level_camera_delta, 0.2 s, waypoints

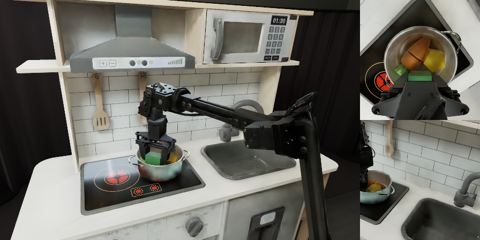R -50 291 479, -1 100 4, 95 2 -32, 38. Camera 351, 1 38 93, 100 -3 0

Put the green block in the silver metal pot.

R500503501500499500462
